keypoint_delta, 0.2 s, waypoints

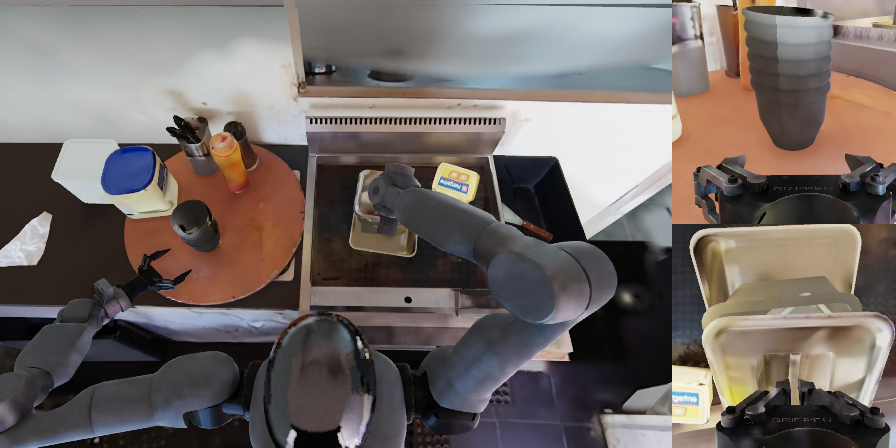R 125 933 525, 5 87 49, -98 -6 21, 9. L -493 1109 408, 61 38 70, 76 0 -66, 101. Camera 1182, -2 90 43, 100 2 0

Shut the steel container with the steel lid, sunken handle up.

R507505497500497505517500500 L500500500
